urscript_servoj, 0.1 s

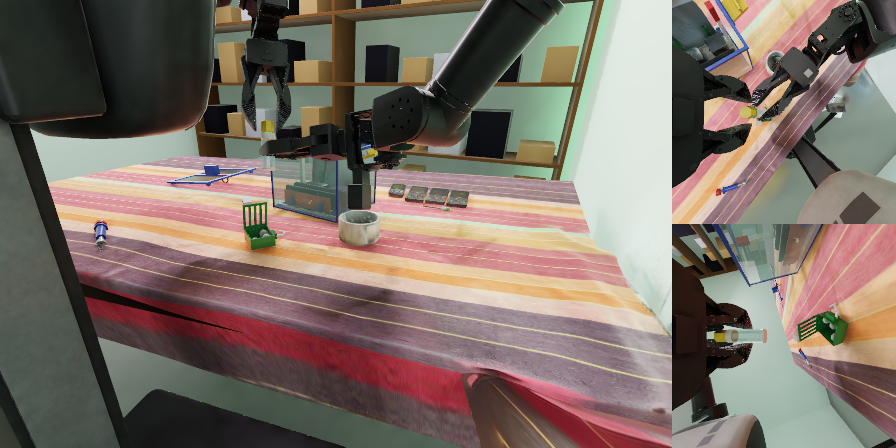R joints 92 -116 -32 -112 114 38 -24, 274 -66 189, 8 98 -19, -94 14 30, 26. L joints 73 161 71 -110 40 29 -64, 290 -57 237, -33 -12 -94, -59 80 11, 40. Camera -361 -415 321, 88 28 -38, 31 -95 0
servoj([1.6069, -2.0173, -0.5567, -1.9545, 1.9828, 0.6675, -0.4265]) # right
rq_move(184) # right
servoj([1.2753, 2.8140, 1.2471, -1.9214, 0.6917, 0.4989, -1.1242]) # left
rq_move(145) # left

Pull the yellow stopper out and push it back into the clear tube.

rq_move(255) # right
servoj([1.2532, 2.8023, 1.2633, -1.9170, 0.7023, 0.4921, -1.1483]) # left
